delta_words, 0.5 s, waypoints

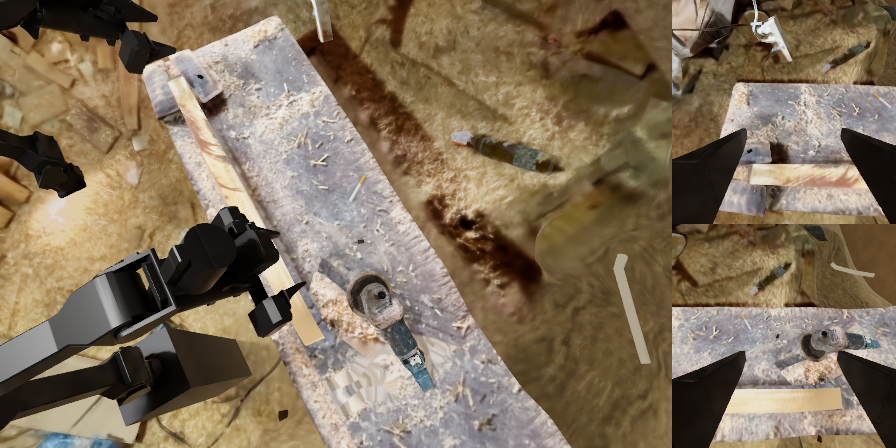R -78 593 143, 65 66 37, 48 0 -87, 86. L -333 584 580, 65 66 39, 51 0 -86, 86. Camera 860, 0 95 32, 100 0 0

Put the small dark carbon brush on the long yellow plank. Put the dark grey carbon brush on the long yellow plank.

R right 37 down 61 away 31 tipnear 3 cw 5 tipleft 9 close 63 L left 4 down 40 away 24 cw 10 tipleft 10 close 63
